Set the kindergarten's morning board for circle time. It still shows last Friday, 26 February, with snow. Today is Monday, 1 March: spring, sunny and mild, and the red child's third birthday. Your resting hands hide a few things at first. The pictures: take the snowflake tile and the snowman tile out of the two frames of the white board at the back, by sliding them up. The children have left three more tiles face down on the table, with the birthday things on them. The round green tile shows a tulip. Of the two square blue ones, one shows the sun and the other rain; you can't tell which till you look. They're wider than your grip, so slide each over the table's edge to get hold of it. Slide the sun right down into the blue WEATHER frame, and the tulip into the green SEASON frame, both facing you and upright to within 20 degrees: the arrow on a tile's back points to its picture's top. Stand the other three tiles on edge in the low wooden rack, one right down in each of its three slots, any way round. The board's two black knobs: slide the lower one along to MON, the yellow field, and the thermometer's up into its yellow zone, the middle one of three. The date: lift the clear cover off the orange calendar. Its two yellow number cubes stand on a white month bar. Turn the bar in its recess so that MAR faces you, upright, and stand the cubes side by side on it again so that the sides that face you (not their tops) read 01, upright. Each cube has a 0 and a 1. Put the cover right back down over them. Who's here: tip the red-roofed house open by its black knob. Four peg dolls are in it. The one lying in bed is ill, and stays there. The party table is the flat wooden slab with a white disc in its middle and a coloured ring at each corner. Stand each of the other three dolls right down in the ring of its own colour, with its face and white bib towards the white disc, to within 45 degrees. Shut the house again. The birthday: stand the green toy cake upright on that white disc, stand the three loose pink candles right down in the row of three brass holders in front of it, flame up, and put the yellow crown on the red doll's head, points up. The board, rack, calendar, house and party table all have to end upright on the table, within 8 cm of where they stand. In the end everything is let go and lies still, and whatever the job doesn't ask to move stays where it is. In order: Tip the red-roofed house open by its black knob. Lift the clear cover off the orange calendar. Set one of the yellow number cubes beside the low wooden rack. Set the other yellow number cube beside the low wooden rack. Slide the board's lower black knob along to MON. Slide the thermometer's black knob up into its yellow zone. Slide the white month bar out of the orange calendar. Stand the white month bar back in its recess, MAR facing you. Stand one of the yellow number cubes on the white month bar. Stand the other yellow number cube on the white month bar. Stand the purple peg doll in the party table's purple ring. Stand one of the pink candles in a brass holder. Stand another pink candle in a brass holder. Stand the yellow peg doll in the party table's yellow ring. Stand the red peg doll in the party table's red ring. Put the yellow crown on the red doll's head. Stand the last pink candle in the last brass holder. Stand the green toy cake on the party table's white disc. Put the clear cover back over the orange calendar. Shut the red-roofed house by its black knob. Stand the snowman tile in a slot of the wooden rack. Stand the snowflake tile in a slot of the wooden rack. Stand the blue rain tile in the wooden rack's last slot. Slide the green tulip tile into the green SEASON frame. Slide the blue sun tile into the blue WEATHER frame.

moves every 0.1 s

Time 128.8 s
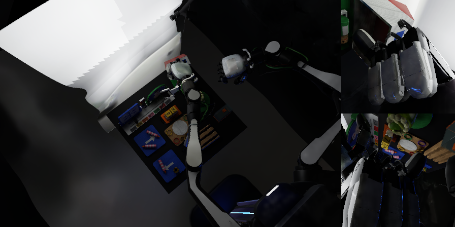C573 R566806379497579438600499495025 L508830391522596519474487596027

L501514499
L501517498
L501515498
L502511499
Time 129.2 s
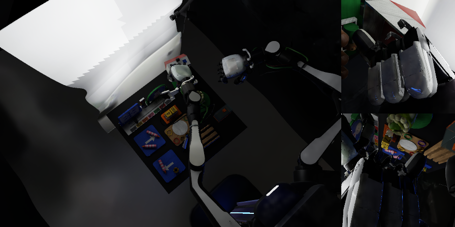C573 R566806379497579438600499495025 L508835390522596519474487596027

L502509500
L501508500
L501509499
L501508499
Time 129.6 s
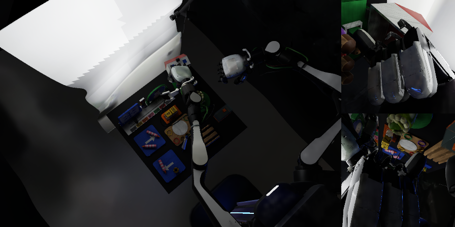C573 R566806379497579438600499495025 L508838390522596519474487596027

L501506499
L501504500
L501503500500500499484
L500502500500500500484
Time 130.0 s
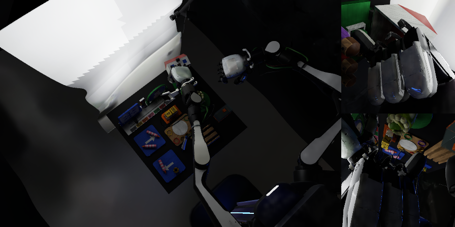C573 R566806379497579438600499495025 L508839390522596519474487596019

L500501499499500500490
L500501499499500500495
L501501500500500499495
L500501500500500500495
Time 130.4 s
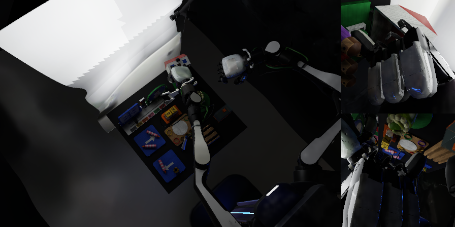C573 R566806379497579438600499495025 L508839390522596518474488596017

hold
hold
hold
hold
L498496500
